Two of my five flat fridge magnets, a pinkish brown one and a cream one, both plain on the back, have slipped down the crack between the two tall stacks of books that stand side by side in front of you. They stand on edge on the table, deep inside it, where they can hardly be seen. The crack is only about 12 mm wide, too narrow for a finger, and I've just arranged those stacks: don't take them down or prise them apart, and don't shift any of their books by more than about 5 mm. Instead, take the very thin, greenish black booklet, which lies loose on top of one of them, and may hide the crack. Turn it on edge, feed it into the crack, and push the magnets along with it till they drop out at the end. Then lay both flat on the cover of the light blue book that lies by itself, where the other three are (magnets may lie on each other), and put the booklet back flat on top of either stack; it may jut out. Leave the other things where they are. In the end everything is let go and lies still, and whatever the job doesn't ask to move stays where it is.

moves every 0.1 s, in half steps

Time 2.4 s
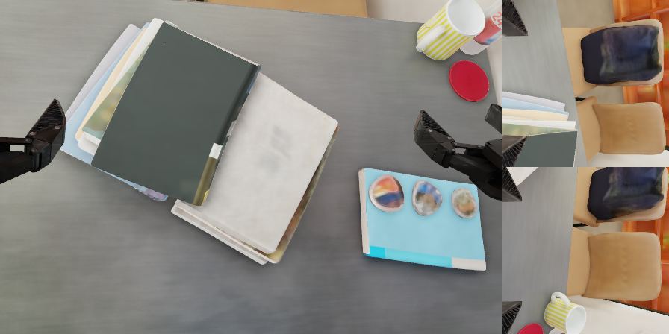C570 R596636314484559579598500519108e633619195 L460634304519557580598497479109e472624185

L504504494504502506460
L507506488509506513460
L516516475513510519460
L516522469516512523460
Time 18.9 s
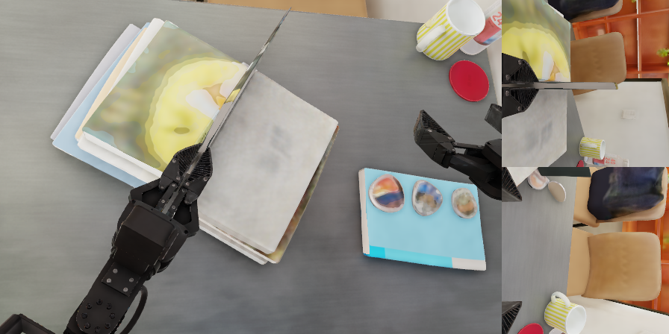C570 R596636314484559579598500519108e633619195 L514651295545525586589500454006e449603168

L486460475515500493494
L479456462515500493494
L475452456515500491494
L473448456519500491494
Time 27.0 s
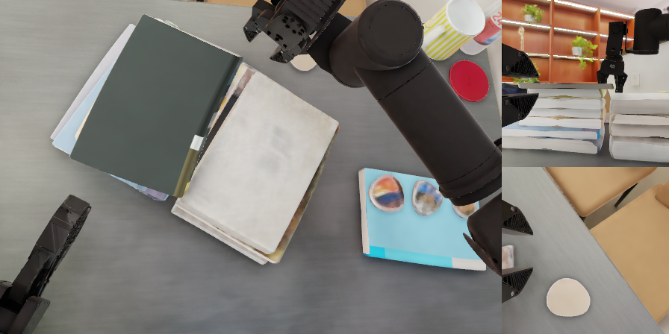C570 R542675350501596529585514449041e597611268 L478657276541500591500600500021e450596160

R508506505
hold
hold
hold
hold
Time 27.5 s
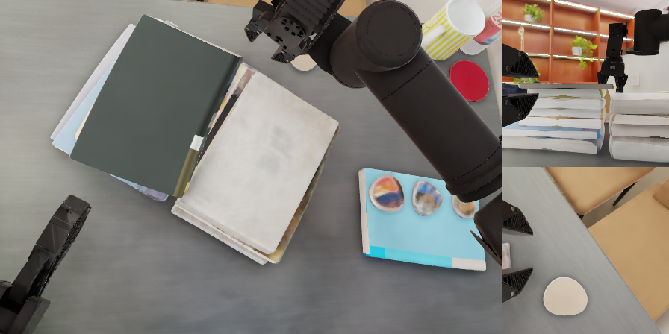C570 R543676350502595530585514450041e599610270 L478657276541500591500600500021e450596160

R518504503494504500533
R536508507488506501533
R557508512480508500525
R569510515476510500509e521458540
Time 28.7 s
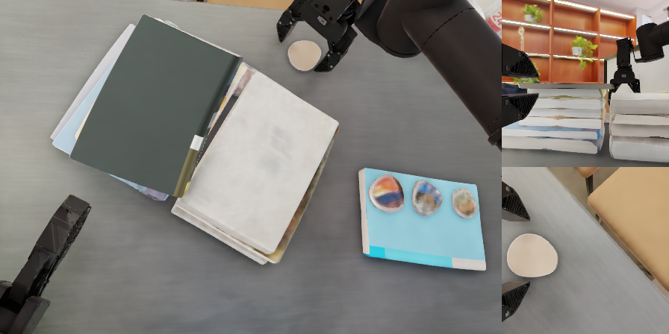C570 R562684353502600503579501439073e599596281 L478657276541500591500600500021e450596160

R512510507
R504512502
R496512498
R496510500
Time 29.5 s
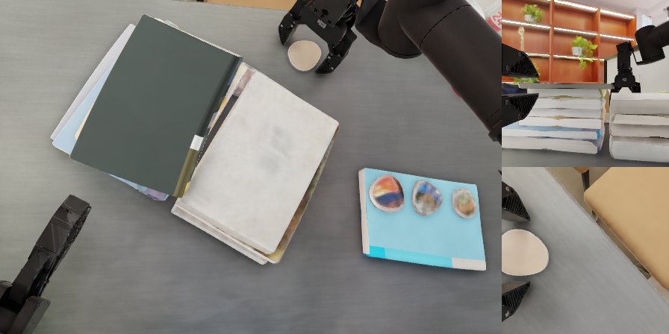C570 R563687353503600503579500439073e597594282 L478657276541500591500600500021e450596160

R496500500e508498501
R504498502
hold
R498502496
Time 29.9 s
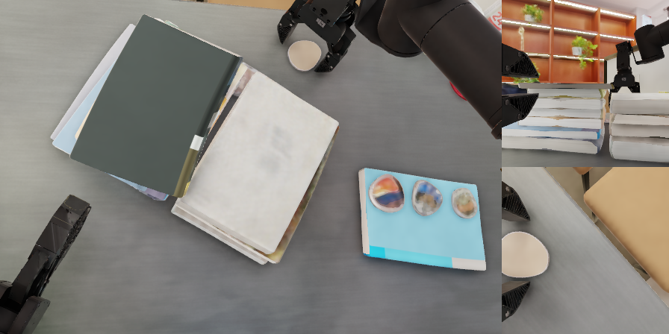C570 R563687354503600504580500440073e597594282 L478657276541500591500600500021e450596160

R500502496
hold
hold
hold
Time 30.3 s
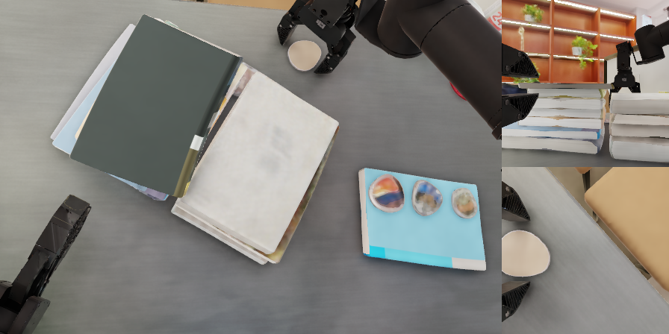C570 R563687353503600504580500439073e597594282 L478657276541500591500600500021e450596160

hold
hold
R500498500500500500460
R500498500500500500460
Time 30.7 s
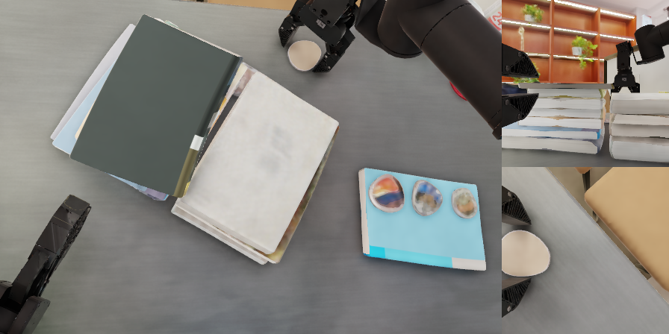C570 R562687353503600504580500440060e598594282 L478657276541500591500600500021e450596160

R500498500500502500460
R502504498500502500460
R502504498500500500460
R502504498500500500460
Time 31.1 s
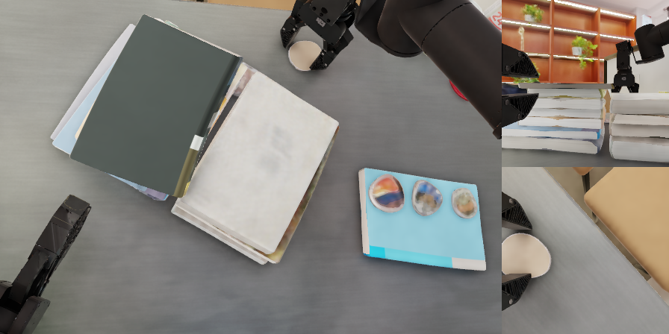C570 R562686354503600504579500439055e599594282 L478657276541500591500600500021e450596160

R504478496
R504452494500498500490
R515444487500482502490
R528450476500468502490
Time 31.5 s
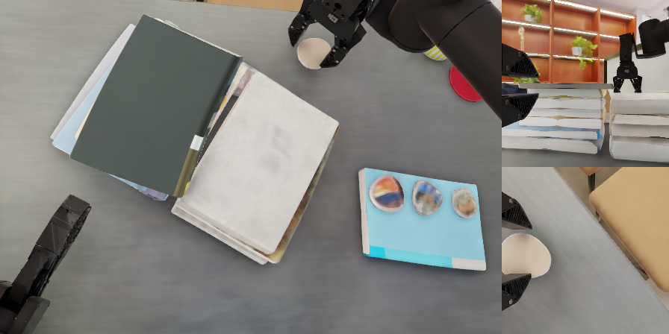C570 R565679350503600503584499446055e607595281 L478657276541500591500600500021e450596160

R545466467498464500490e583486496
R543476465498462500490e574478500
R547478467500460496490
R543478465498460498490
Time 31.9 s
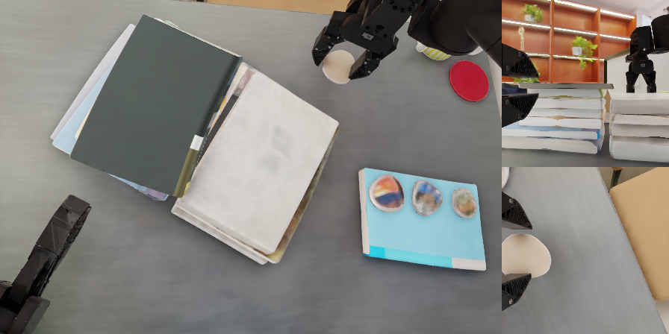C570 R574675342503600501596497472055e622593280 L478657276541500591500600500021e450596160

R541480461498462498490
R541482459498462498490
R538488453496462498490e550468496
R536492451496462498490e548464498
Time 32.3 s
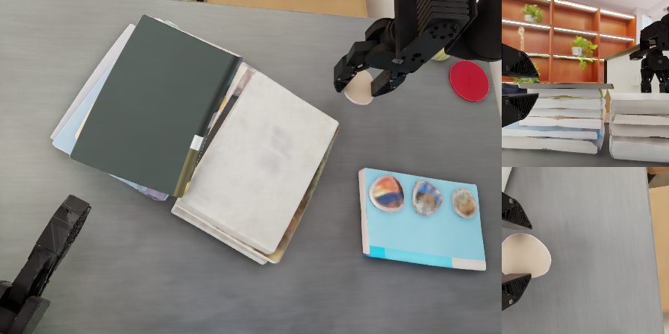C570 R582673333504600499600496499055e631589278 L478657276541500591500600500021e450596160

R540490451496460496490
R534492446496460498490
R531498440494462498490
R529500436494462498490
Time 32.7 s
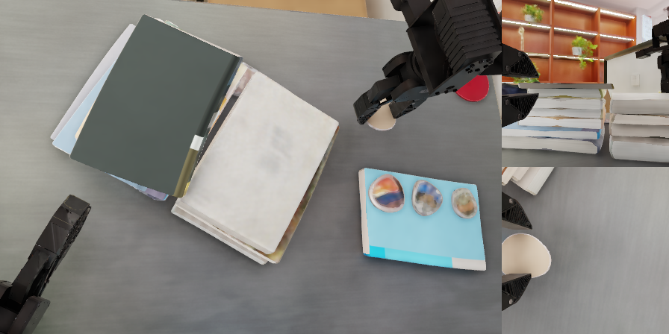C570 R590672321507600497596494528055e639585276 L478657276541500591500600500021e450596160

R515502461496478498490e520482496
R513502461496478498490e520480496
R520498449496466498490
R515498463498476498490
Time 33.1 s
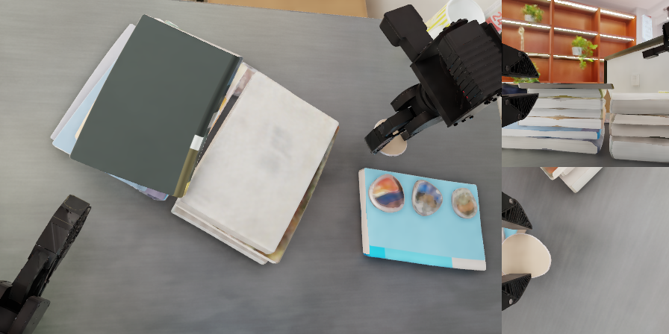C570 R594673311510599495589493545055e643583274 L478657276541500591500600500021e450596160

R509498461498478498490
R512500445496468498490
R515502431496460498490
R511500431496460498490e521486490
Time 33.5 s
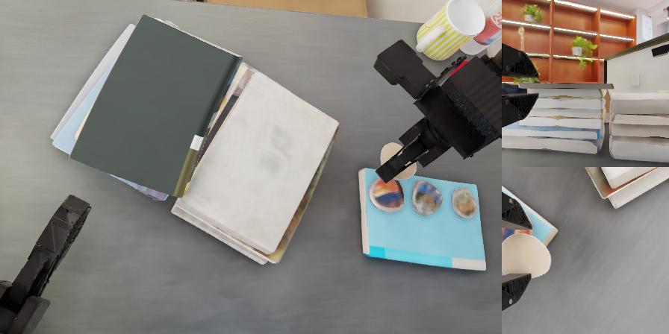C570 R597673300513599495576493565055e647583271 L478657276541500591500600500021e450596160

R503496430496460498490e516482495
R505492436498460496490
R499492436498460498490
R497494436498460498490
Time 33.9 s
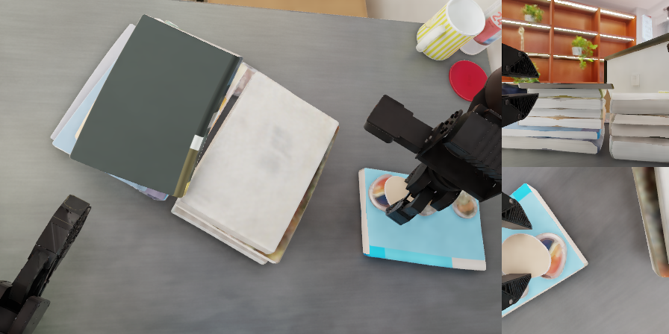C570 R598672287517599498555493583055e649581270 L478657276541500591500600500021e450596160

R495494433498460498490
R497494440498464498490e501482508
R497496460498476500490e499476512
R498500476500482500490
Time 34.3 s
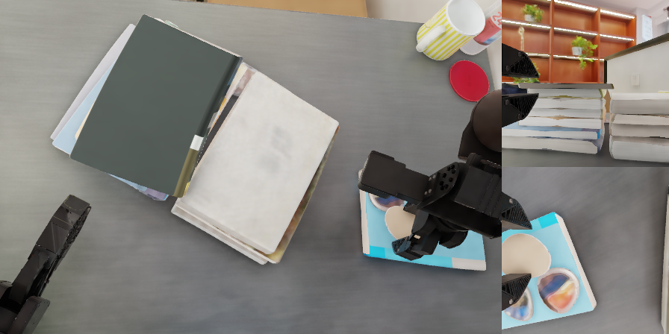C570 R598672276519598500536493593055e649579271 L478657276541500591500600500021e450596160

R498506478500484500490
R494510471498484500490
R494508477500486500490e491490511
R495510488500492500490e491486513
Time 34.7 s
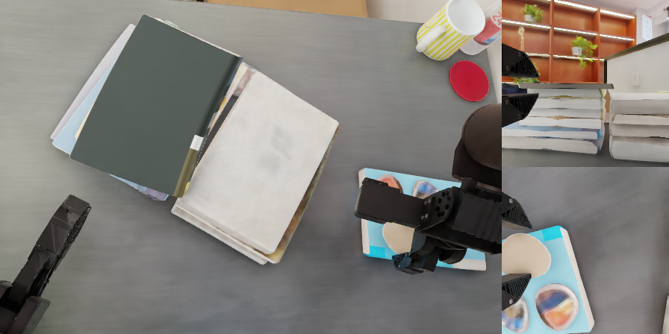C570 R598674272519598501527494596055e649580271 L478657276541500591500600500021e450596160

R496508500
R494510502
R494510500
R494512500e493488512
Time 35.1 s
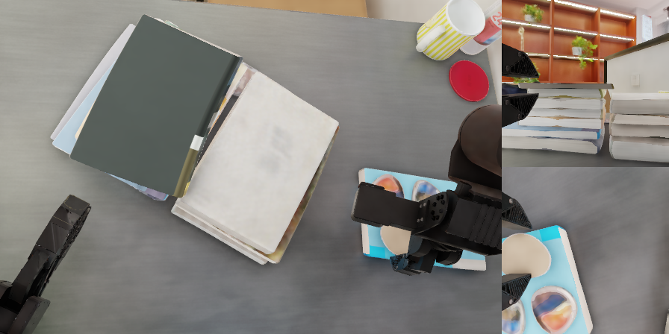C570 R599677271520598501526494596055e648579272 L478657276541500591500600500021e450596160

R494512500e493482514
R496504504
R496500502
R494498502
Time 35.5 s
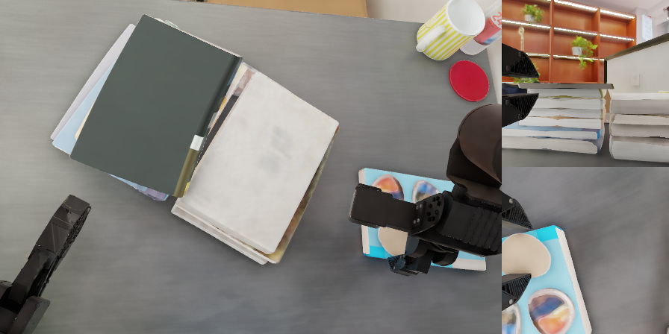C570 R599678271520598501526494596055e647577274 L478657276541500591500600500021e450596160

R494498502
R494498502
R494498502
R496498502
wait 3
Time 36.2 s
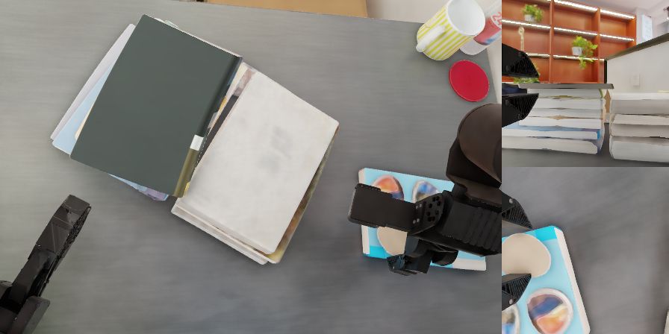C570 R598678272519598501526494596055e647577274 L478657276541500591500600500021e450596160

R498500500500500500521
R498500500500500500521
R500500500500500500519
R502500502500500500508
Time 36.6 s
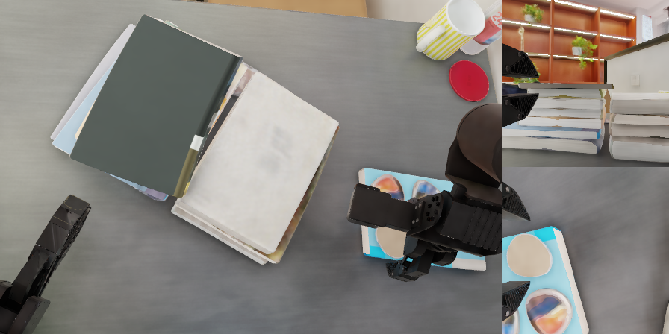C570 R598678272519598501526494596074e647577274 L478657276541500591500600500021e450596160

hold
hold
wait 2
R500476502
R498450504500502500500
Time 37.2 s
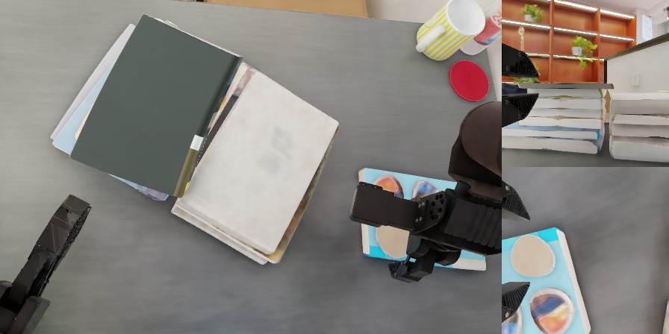C570 R598675271519598500526495596075e647576274 L478657276541500591500600500021e450596160

R487442535502516500500
R479448561502530502500
R476458578504532502500
R474462574504532500500e480456525
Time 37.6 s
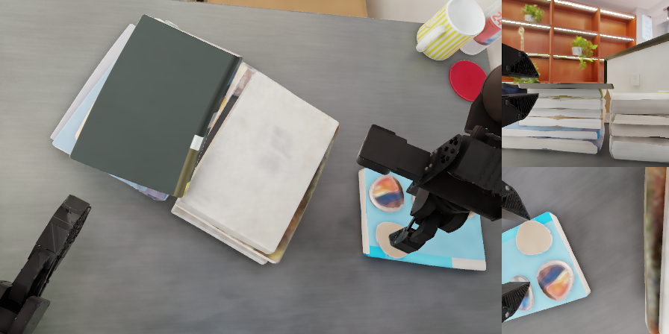C570 R594665281518598496545495589075e646568277 L478657276541500591500600500021e450596160

R480474555502524500500e480464521
R484476555502522500500
R480474557502528500500
R480476553502524500500
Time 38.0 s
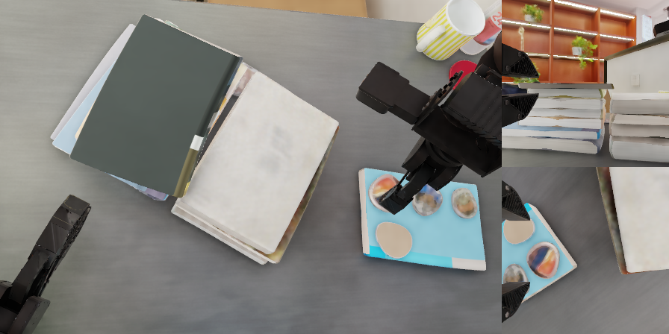C570 R590660292516598494561495579075e642562281 L478657276541500591500600500021e450596160

R480480553502524500500
R475480558502528502500
R480482553504524500500
R476486552504524500500
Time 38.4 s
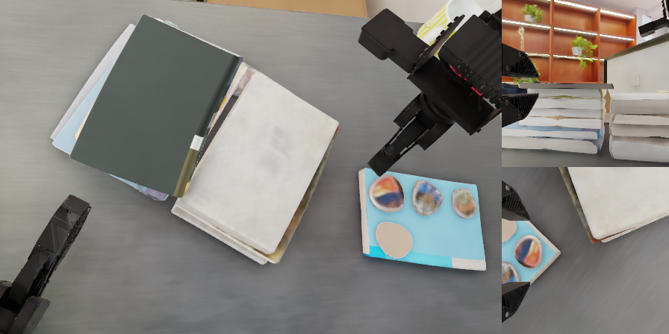C570 R585656302514599492574495567075e638559284 L478657276541500591500600500021e450596160

R471488558502526502500
R476488554502522500500
R472492552504524500500
R466496558504528500500
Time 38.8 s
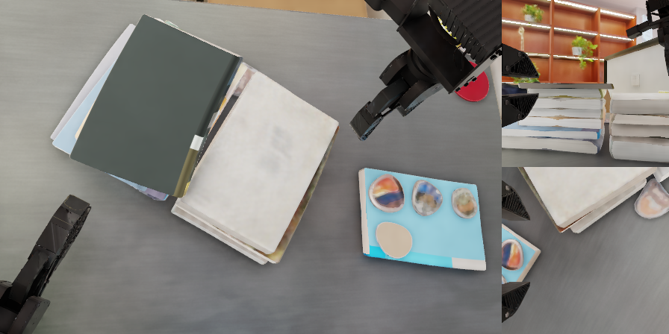C570 R579654313511599491585495552075e632558287 L478657276541500591500600500021e450596160

R470498552504524502500
R468502554504524500500
R460506555504526502500
R464510545504522500500e465520509
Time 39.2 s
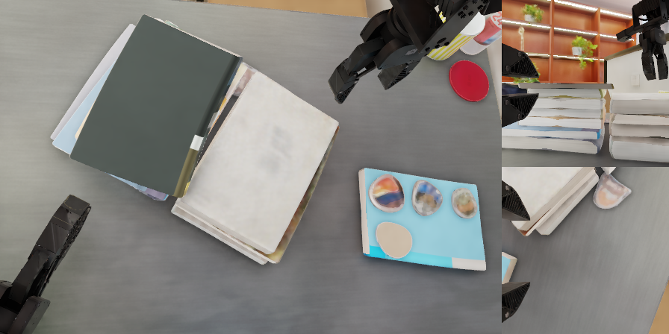C570 R572654325508599493593495536075e624559290 L478657276541500591500600500021e450596160

R463516541504526502500e467528508
R451524542504532502500
R464520529504522502500
R460526523504522502500
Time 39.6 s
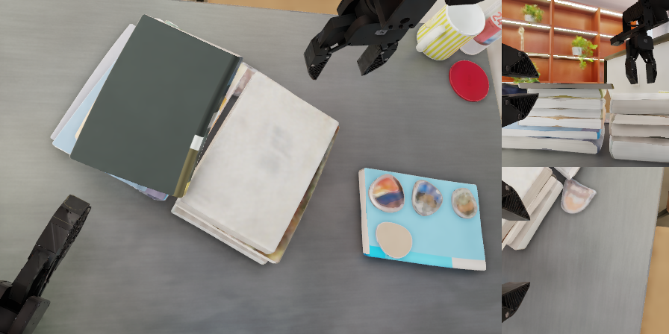C570 R565658333505600495598495517075e617564291 L478657276541500591500600500021e450596160

R454534529504530502500
R463528513500520502500e470540500
R465534507500522500500e476546496
R451546510502532502500
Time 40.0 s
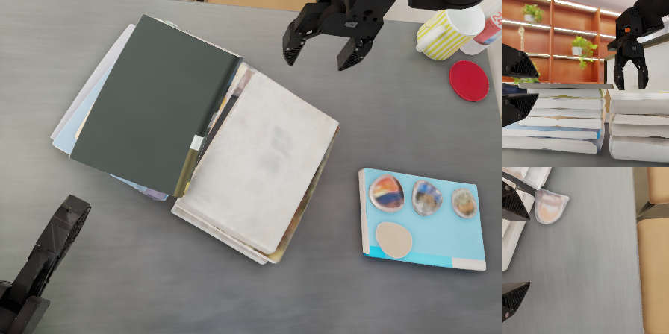C570 R557664337504600496600496497075e612570291 L478657276541500591500600500021e450596160

R458538503502520502500
R460538501502520502500
R455546509502530502500
R460540499500522504500e471546488
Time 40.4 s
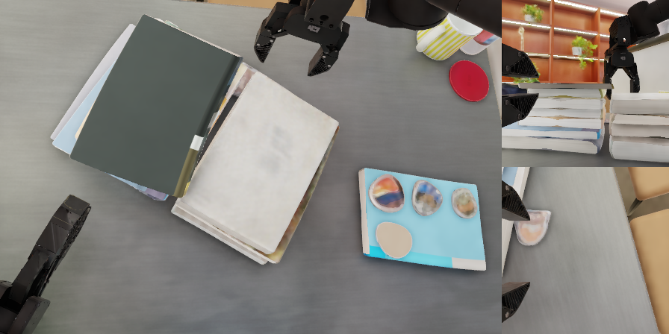C570 R549672339502600498598498480075e605576290 L478657276541500591500600500021e450596160

R464540497500518502500e473546486
R462542499502522504500
R460542493502518502500
R478524494500510500500
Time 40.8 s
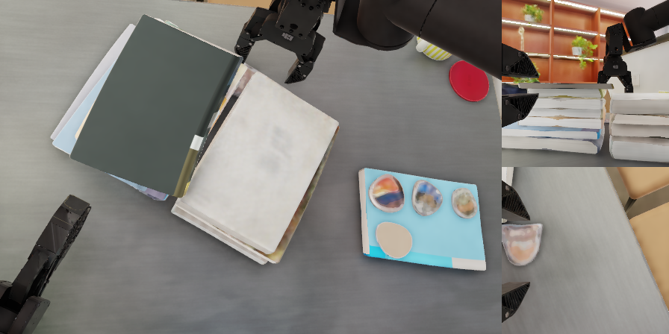C570 R543679340500600499594500467075e600583288 L478657276541500591500600500021e450596160

R485522493
R488524495500502502500
R489526491
R493522491500502500500
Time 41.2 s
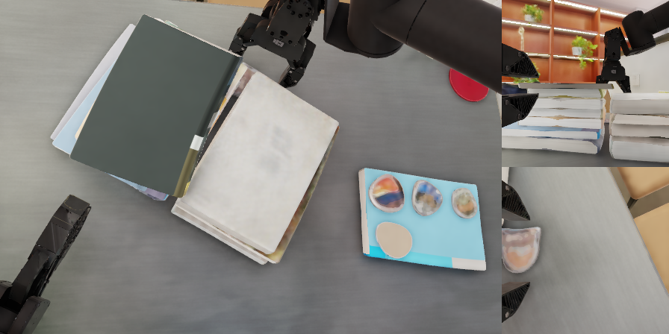C570 R541683339499600499594500465075e597585287 L478657276541500591500600500021e450596160

R492518493e487518491
R494516494e487518491
R493516489
R493514491
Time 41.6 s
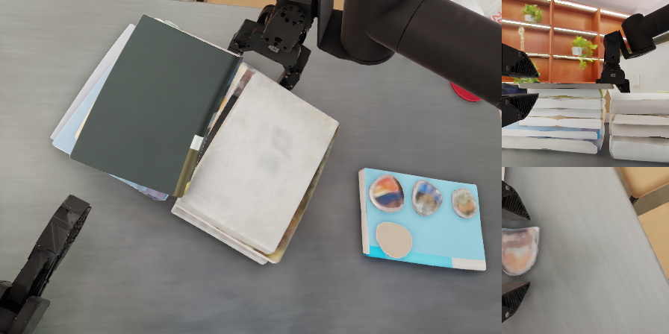C570 R541686338499600499594500465075e596588286 L478657276541500591500600500021e450596160

R492514493
R494510494
R496506494
R498504496
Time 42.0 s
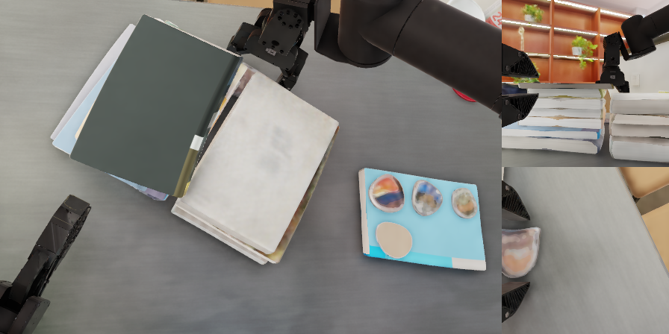C570 R540687338499600499594500465075e595588285 L478657276541500591500600500021e450596160

R498502498
R498502498
R498502498
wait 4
R500500500500500500460
R500500500500500500460
R500500500500500500460
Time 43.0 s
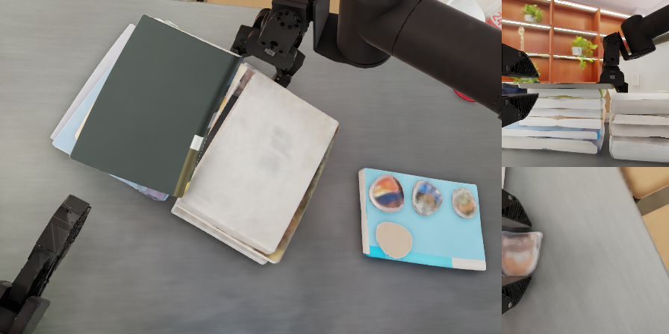C570 R540687338499600499594501465060e594588285 L478657276541500591500600500021e450596160

R500502498498500500460
R500502498498500500460
R500502498500500500460
R513490513
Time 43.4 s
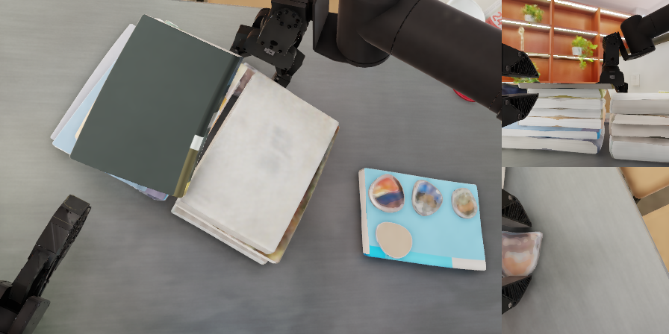C570 R540687338499600499594500466060e595588286 L478657276541500591500600500021e450596160

R526478526
R552458524500486498490
R565444511498472496490
R574440502498466494490
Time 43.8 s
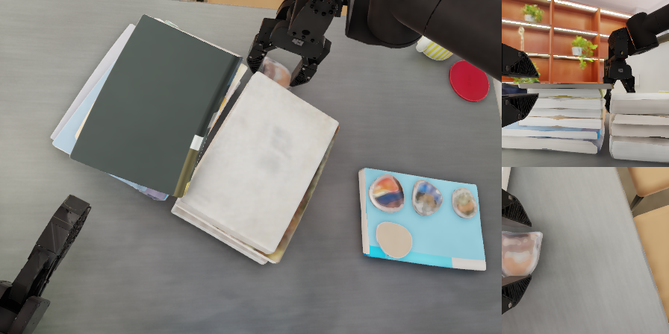C570 R550680339501600497598498479060e602583288 L478657276541500591500600500021e450596160

R573440496500464496490
R575442492500462496490
R577444490500462496490
R567448485500466496490
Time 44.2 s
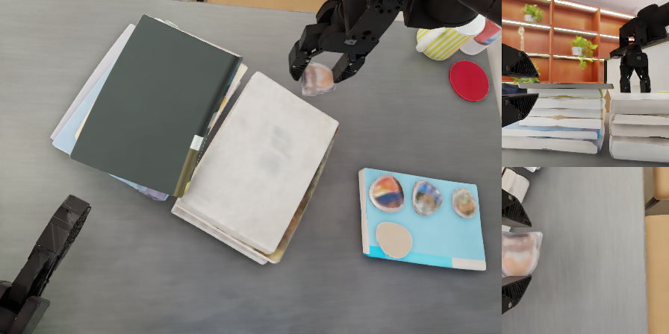C570 R564670336505600496600496506060e615577289 L478657276541500591500600500021e450596160

R562454481498468496490
R545466485500476496490
R544470481500476496490
R549468466498472496490
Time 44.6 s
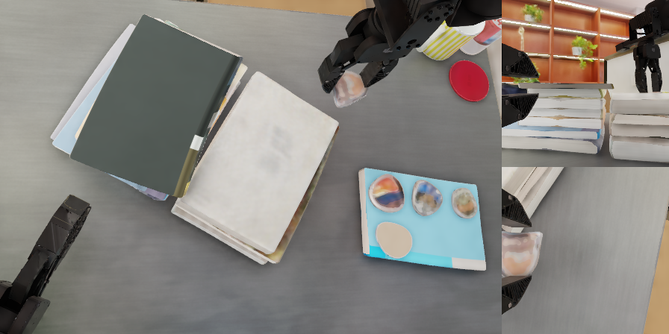C570 R574664330508600496596493526060e624572288 L478657276541500591500600500021e450596160

R546472471500476496490
R541476467500478498490
R540476453498474498490
R544478451498474496490
